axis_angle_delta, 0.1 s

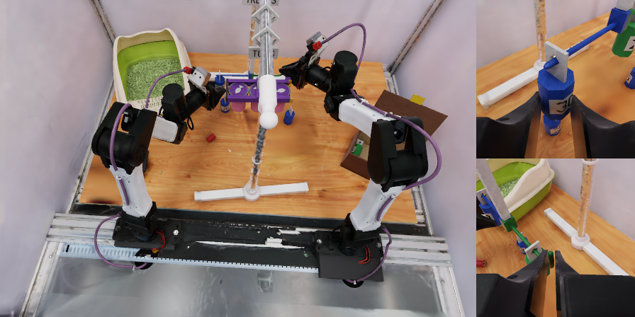R 482 -85 239, 59 80 -5, 80 -60 -4, 6. L 456 120 166, 78 -63 2, -63 -78 -2, 32. Camera -193 27 921, 46 2 -89, 6 -100 1

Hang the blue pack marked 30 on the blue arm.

right gripper: 0.0
left position: 0.5 -2.8 -0.2; rotation: 0.00 0.59 0.81 0.7; gripper: 1.6
